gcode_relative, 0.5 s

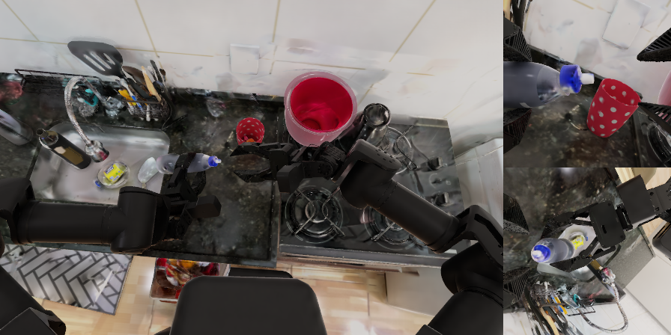R 416 43 323, 8 87 -49, 74 28 61, 43. L 440 156 247, 88 -14 -45, -47 -40 -79, 54. Camera 153 8 1036, 34 -2 -94, 7 -100 4

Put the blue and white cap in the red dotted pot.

T1 G91 G1 X4.8 Y18.8 Z-9.9 A0.6 B0.9 C1.4 S44.0
T2 G91 G1 X0.1 Y0.8 Z-0.4 A0.0 B0.0 C0.0 S13.2
